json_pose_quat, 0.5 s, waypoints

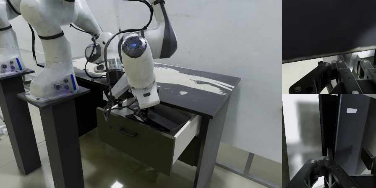R 102 -664 299, 49 15 -86, 87 -1 50, 54. L 113 -490 269, -24 -35 -91, 9 -94 34, 20. Camera -475 -1017 665, 76 52 -39, 57 -82 3
{"right": {"position": [0.102, -0.664, 0.299], "rotation": [0.131, 0.671, 0.692, 0.232], "gripper": 0.054}, "left": {"position": [0.113, -0.490, 0.269], "rotation": [0.175, 0.976, 0.023, -0.126], "gripper": 0.020}}

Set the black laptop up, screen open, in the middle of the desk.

{"right": {"position": [0.121, -0.651, 0.326], "rotation": [0.175, 0.644, 0.685, 0.293], "gripper": 0.036}, "left": {"position": [0.083, -0.492, 0.270], "rotation": [0.169, 0.976, 0.026, -0.138], "gripper": 0.000}}
